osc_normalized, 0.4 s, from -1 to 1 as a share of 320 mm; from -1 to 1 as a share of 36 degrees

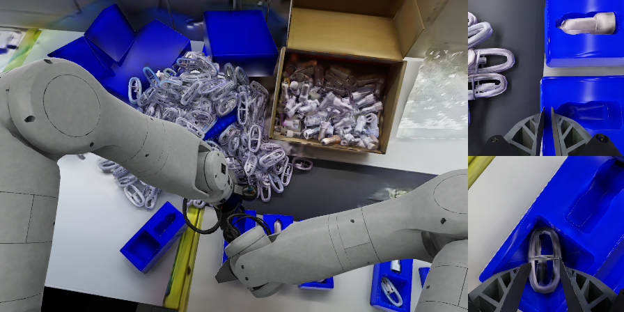R 235 -23 18, 13 12 -98, 65 -76 0, 32. L 354 -11 29, 2 -34 -94, -100 -7 0, 9. Camera 113 -25 838, 44 6 -90, 14 -99 0

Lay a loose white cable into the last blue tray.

[-0.002, -0.001, -0.002, -0.002, 0.003, 0.001, -0.08, -0.001, -0.003, 0.002, 0.000, 0.000, 0.000, 1.00]
